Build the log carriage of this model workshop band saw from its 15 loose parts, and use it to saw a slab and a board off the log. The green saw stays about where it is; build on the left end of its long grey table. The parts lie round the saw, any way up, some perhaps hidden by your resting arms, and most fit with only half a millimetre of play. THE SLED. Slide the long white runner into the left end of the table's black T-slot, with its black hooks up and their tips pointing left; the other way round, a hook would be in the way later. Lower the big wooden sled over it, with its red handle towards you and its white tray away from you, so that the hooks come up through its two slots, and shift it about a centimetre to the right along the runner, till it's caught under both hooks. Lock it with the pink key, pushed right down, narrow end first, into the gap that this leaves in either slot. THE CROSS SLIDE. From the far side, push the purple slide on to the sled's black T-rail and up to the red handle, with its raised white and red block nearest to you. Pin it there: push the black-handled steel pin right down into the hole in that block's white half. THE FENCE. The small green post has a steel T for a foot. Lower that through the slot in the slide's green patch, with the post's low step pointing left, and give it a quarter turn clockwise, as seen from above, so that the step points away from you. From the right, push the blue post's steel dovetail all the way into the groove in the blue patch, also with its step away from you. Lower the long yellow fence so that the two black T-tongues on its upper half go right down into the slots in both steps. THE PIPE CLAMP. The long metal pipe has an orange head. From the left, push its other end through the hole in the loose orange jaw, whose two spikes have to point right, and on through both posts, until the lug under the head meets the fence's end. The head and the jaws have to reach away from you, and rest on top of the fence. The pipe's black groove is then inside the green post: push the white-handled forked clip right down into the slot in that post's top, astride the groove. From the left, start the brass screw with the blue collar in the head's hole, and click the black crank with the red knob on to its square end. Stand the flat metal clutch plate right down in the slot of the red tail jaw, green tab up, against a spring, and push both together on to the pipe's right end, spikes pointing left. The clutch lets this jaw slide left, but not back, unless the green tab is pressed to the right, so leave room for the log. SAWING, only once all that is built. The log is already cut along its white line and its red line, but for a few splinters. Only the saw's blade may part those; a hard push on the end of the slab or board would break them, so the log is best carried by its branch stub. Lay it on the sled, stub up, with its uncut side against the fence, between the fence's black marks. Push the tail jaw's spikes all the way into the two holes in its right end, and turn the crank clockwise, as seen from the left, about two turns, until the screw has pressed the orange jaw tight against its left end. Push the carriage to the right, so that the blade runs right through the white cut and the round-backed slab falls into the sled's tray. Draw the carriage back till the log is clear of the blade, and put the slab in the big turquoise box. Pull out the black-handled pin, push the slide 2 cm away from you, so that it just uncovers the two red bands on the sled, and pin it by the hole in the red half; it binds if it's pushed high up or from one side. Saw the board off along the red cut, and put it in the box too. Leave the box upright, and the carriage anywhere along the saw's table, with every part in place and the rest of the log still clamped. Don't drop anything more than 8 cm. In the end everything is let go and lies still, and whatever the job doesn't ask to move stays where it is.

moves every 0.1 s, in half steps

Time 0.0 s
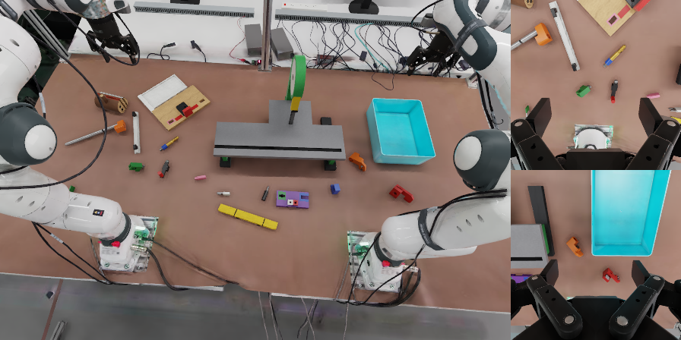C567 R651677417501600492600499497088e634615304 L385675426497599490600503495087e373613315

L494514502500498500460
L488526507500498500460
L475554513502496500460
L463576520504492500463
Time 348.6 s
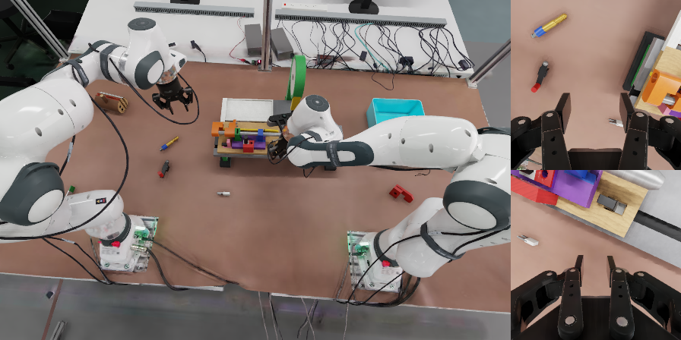C567 R523735363476597500589522541030e615614294 L429704398502600498596498529052e385613290

R354538433524416503500 L335494480504464504500
R351560441524416503500 L355500481504468502500
R351576447524416501500 L369504483502472502500
R355590451524416501500 L389506486502476502500
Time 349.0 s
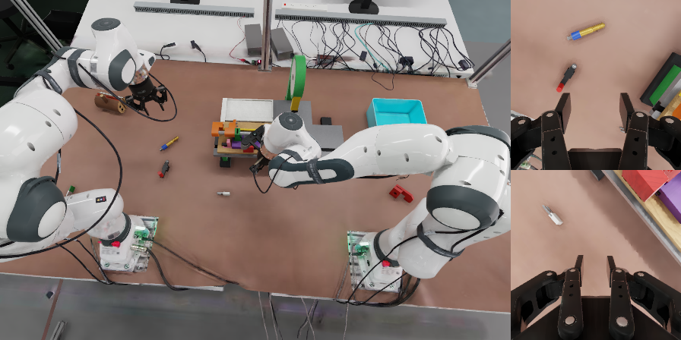C567 R504741351476597500563515576030e606618297 L408703396502600499590499543052e386614280

R357596453524418503500 L401506487502478502500
R366598459520422503500 L417506488502482502500
R376598462518428503500 L429506490502486502500
R392594471516436503500 L443506491502490502500
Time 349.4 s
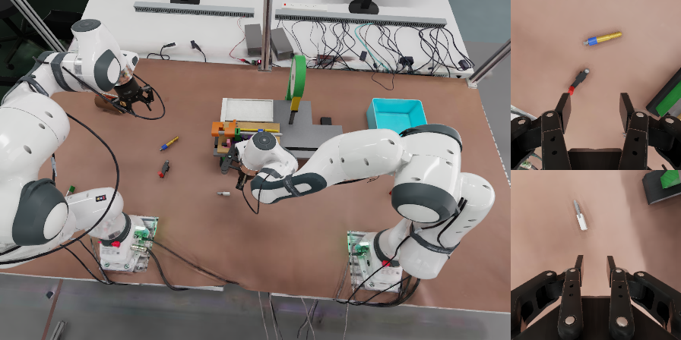C567 R487753343477597501530506595030e592625302 L397703396502600500586499551052e387615278

R405590479516442505500 L455506490502494502500
R425580488512452505500 L468506492
R440570493510460505500 L476506493
R454562498506474506500 L480506495
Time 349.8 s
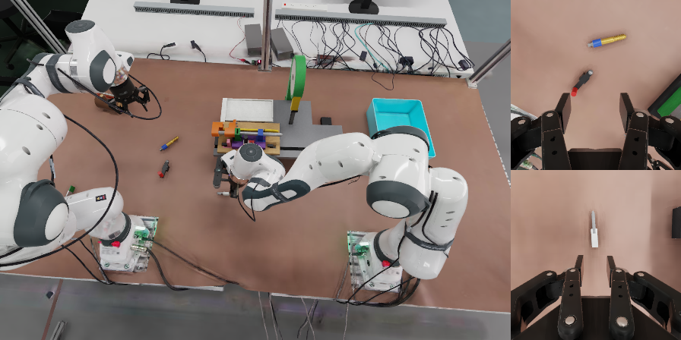C567 R479764340477597501507500600030e583633306 L394703395502600500585498552052e387615277

R460556500502484506500 L482506495
R466546500500490506500 L484504497
R470538499500492506500 L488504499
R474526499500494506500 L492502500
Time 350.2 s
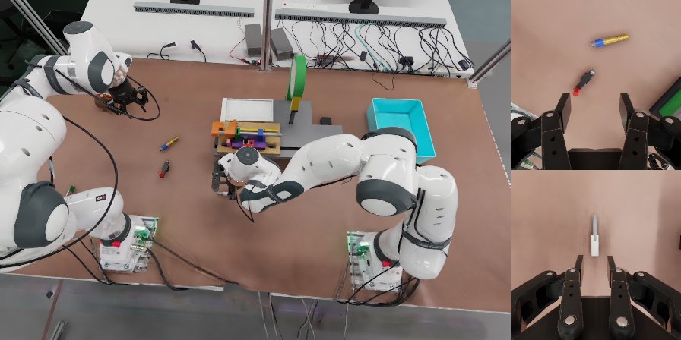C567 R477769340477597501503500600030e579636308 L393704394502600500585499553052e387615276

R478518499500496506500 L494502502
R480512499500496506500 L494502502
R482510499500496506500 L494502502
R484512497500496506500 L494502502
R484512497500496506500 L494502502
R484512497500496506500 L494502502
R484512497500496506500 L494502504
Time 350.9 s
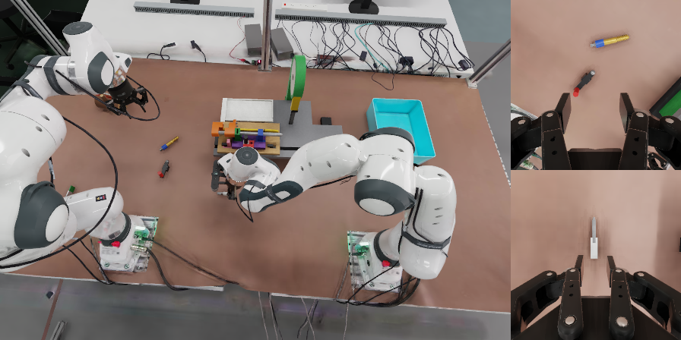C567 R476770341476597501503499600030e579637308 L393704394502600500585498553052e387615276

R486512497500496506500 L494502502
R488512497
R492510498
R494506502
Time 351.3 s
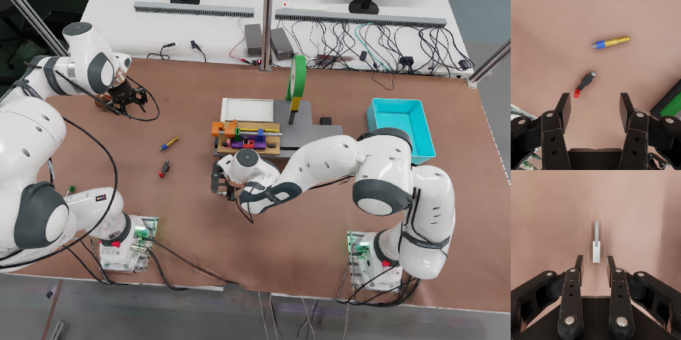C567 R475771340475597501502499600030e578638308 L392704394501600500585499553052e387615276

R494504502
R494502502
R496502502
R496502502
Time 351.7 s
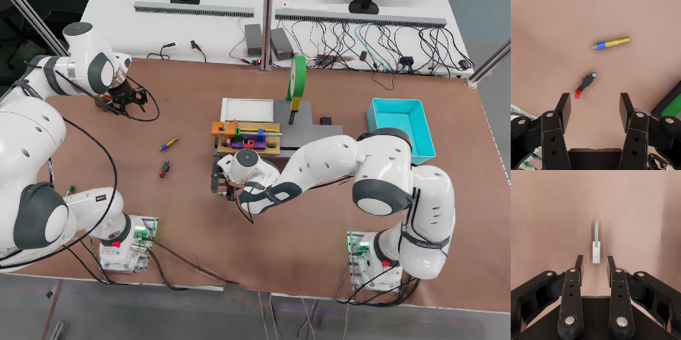C567 R475771340475597501502499600030e578638308 L392704394501600500585499553052e387615276

R496502502
R496502502
R496502502
R496504502
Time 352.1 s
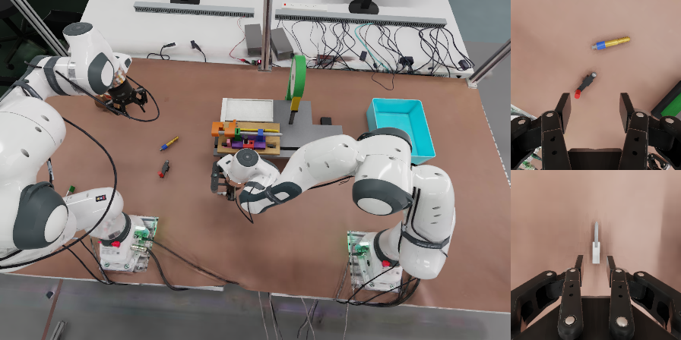C567 R474771340475597501501499600030e578638309 L392704394501600500585499552052e387615276

R498504502
R498504502
hold
hold
